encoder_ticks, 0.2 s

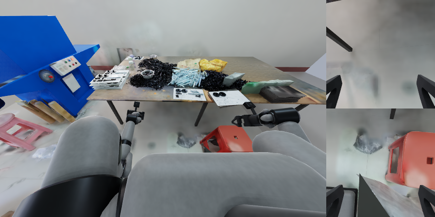R joints 25 47 44 -130 26 77 -35, 417 -445 189, 51 3 -86, 5 -100 -1, 89. L joints 5 15 1 -97 0 39 0, 594 294 73, 75 15 -64, 0 -97 -23, 89. Torso joints 669. Base. Camera 65 60 685, 70 0 -72, -1 -100 0
2335,2588,2544,564,2346,2925,1649,89,2108,2220,2060,944,2045,2493,2044,89,669,0,0,2048

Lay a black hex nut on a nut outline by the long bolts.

2335,2588,2544,564,2345,2925,1649,89,2108,2220,2060,944,2045,2493,2044,89,669,10,2,2054
